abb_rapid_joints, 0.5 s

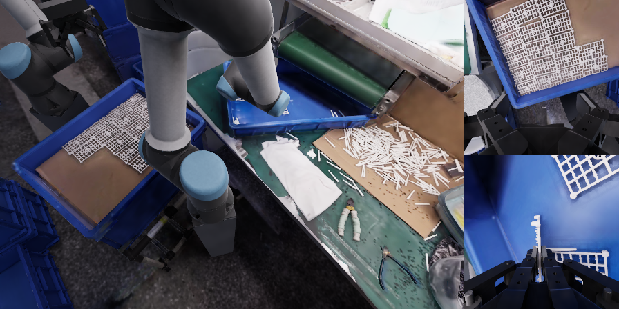R joints -231 -75 137 -179 -81 73, 509 -274 59, 46 11 -88, -86 -21 -47, 4. L joints -205 -117 117 -90 -91 17, 113 93 303, -1 0 -100, -94 35 1, 85. Camera -168 -582 729, 43 26 -87, 54 -84 1
T_ROB_R: MoveAbsJ [-230.9,-74.7,136.9,-179.5,-81.4,73.4], vmax, fine, tool0;
T_ROB_R: g_MoveTo 3.7;
T_ROB_L: MoveAbsJ [-204.9,-117.1,116.6,-89.6,-90.9,17.3], vmax, fine, tool0;
T_ROB_L: g_MoveTo 85.0;

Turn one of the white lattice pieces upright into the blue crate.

T_ROB_R: MoveAbsJ [-231.1,-79.7,134.1,-169.1,-81.0,75.1], vmax, fine, tool0;
T_ROB_R: g_MoveTo 0.4;
